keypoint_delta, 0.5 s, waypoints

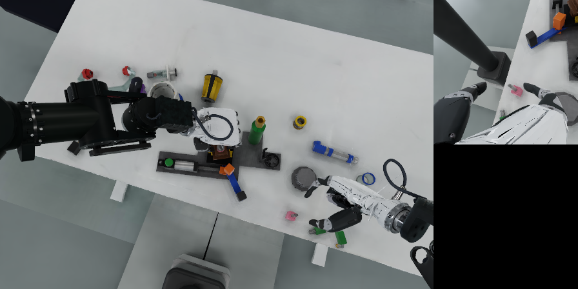R 182 631 43, -68 69 -25, -1 34 94, 50, tips 0 94 197, -1 172 206, -11 117 143, -31 122 144, -48 129 144. L -4 688 185, 1 97 -23, 99 3 15, 29, tips 26 102 198, 28 161 207, 31 119 145, 50 121 142, 66 128 140. Camera 760, -2 96 27, 100 2 0

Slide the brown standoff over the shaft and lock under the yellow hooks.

R500500500500498496500501504t500500500i500500500 L506503498458499492515500511t500500500r500500500
